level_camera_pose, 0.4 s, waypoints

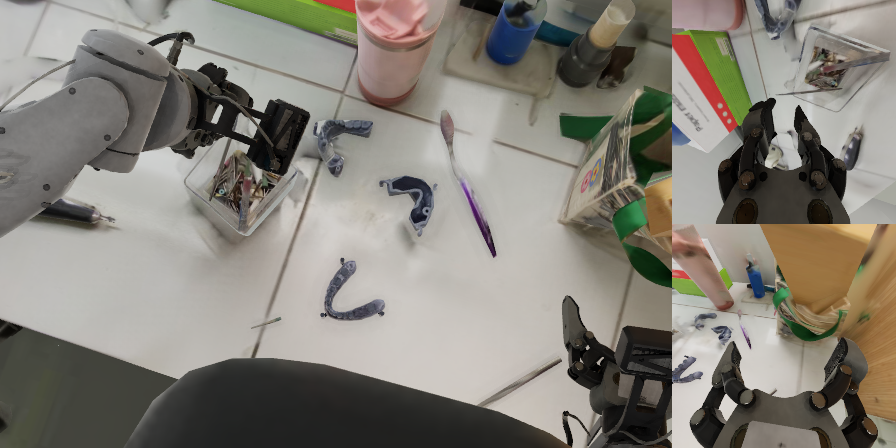R 294 832 83, 14 29 95, 99 0 -15, 121. L -125 878 294, 25 93 27, -38 35 -86, 24. Camera 1004, 0 98 19, 100 0 0
R574708271514529595599500485121 L469720323525593527462535414024

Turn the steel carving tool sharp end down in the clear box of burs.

L469720326520597515435525429025
